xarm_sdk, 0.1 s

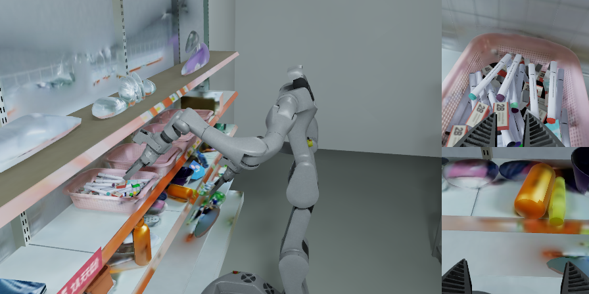R 284 -227 -230, 65 0 -76, 0 -100 0, 119. L 505 435 131, 71 5 -71, 16 -98 9, 35. Base. Camera -172 1831 803, 18 -92 -34, -98 -20 0
right.set_servo_cartesian([284.5, -226.6, -229.6, -179.9, -40.5, 0.1])
right.set_gripper_position(843)
left.set_servo_cartesian([505.3, 435.3, 131.1, 173.1, -44.6, 14.1])
left.set_gripper_position(248)
base.move(0.0, 0.0, 0.0)

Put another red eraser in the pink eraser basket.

right.set_servo_cartesian([284.5, -226.7, -229.7, -179.7, -40.4, -0.1])
left.set_servo_cartesian([504.6, 452.0, 127.8, 171.0, -43.4, 19.4])
left.set_gripper_position(253)
base.move(-0.1, 0.1, 0.0)
